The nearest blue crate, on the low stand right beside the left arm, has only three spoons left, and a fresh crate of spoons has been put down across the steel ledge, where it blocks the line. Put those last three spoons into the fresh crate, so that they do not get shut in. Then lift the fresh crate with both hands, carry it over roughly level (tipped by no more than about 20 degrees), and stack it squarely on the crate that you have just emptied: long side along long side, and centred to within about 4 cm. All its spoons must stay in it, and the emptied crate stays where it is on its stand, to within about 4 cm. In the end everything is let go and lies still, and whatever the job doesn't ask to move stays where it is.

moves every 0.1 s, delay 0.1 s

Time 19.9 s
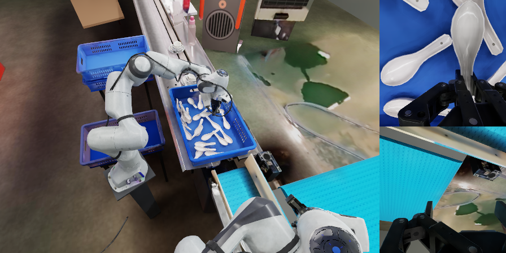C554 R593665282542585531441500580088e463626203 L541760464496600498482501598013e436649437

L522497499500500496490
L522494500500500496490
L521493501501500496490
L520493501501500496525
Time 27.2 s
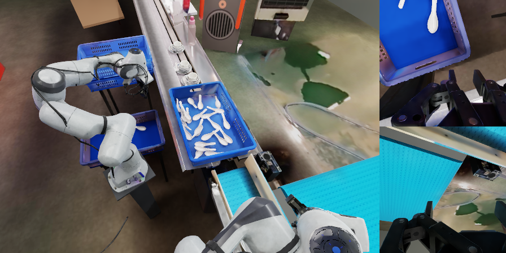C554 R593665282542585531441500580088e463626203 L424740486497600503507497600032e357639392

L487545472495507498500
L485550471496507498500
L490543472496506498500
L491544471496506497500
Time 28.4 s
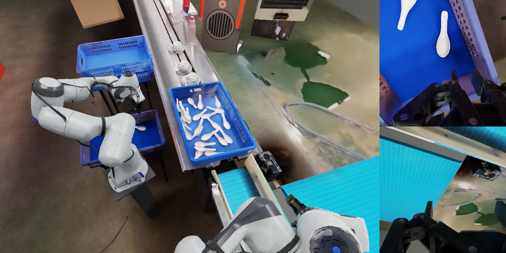C554 R593665282542585531441500580088e463626203 L408771478497600502515498599027e350651389

L491544472496506498500
L487548472496506498500
L487551473496506498500
L490550477496505498500
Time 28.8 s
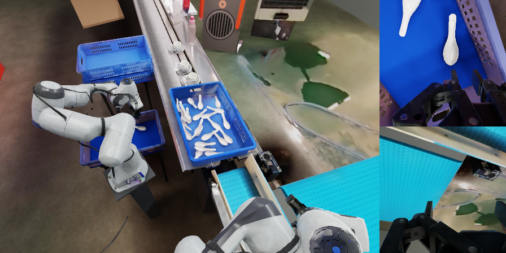C554 R593665282542585531441500580088e463626203 L404784473498600503518498598027e347657388

L493546480496505498500
L497534484496504498500
L498529487496504499500
L498526488496504500500
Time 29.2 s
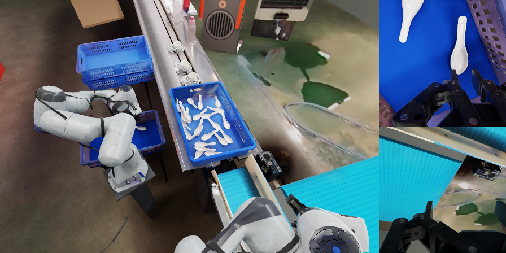C554 R593665282542585531441500580088e463626203 L402792471500600502519498598027e346663388

L497525487496504501500
L497524487496503501500
L497522487496503500500e499511503
L497520487496502500500e499511502
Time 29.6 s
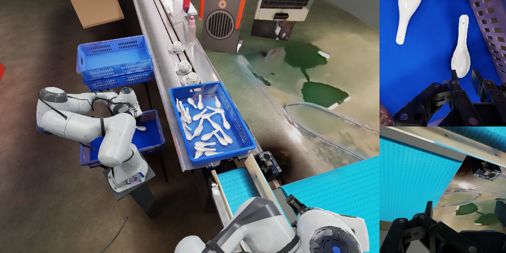C554 R593665282542585531441500580088e463626203 L402797471500600502520498598027e345666390

L496520486497502500500
L496520485496502500500
L497520485496502500500
L497517486496502500500
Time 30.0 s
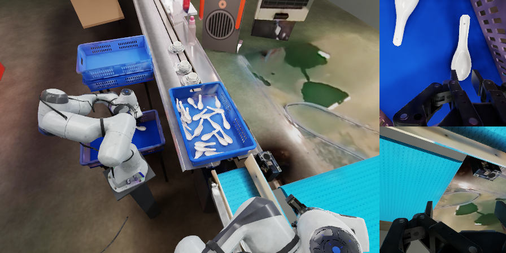C554 R593665282542585531441500580088e463626203 L402800471500600502520498598027e345669390

L497514486496503501500
L497511486497503501500
L496509486497503501500
L496509486496503501500
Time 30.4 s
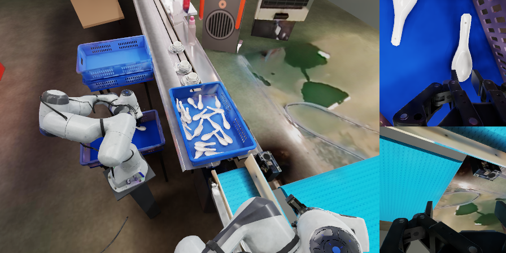C554 R593665282542585531441500580088e463626203 L402802471501600502520498598027e345670390

L496509485496502501500
L496509485496502501500
L496509485496502501500
L496509485496502501500
L496509485496502501500
L496507487497502501500
L497504491498502501500
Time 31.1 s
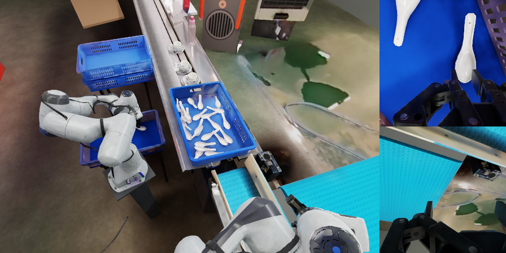C554 R593665282542585531441500580088e463626203 L402803469500600501520499598027e345671390

L498501495
L498499497
L498498498
L498498498
L498498498
L498498498
L498498498
L498498498
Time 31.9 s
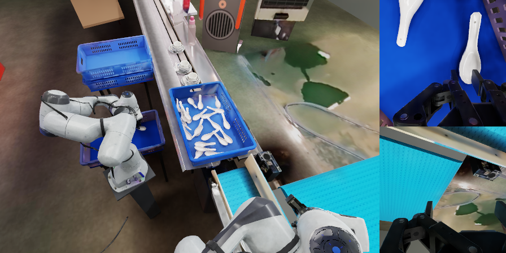C554 R593665282542585531441500580088e463626203 L402804468500600500521500598027e345671390

L498498498
L498498498
L498498498
L498498498
L498498498
L498501498
L498504498
L499506498
L499508500
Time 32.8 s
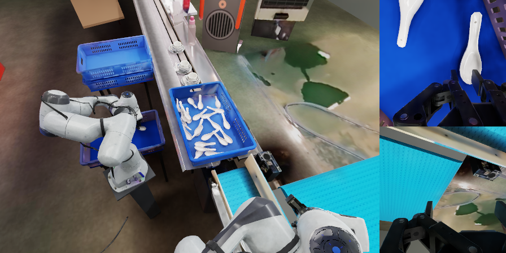C554 R593665282542585531441500580088e463626203 L402805467500600499522501598027e345671391

L500509502500501500500
L500509504
L500511505
L501512505
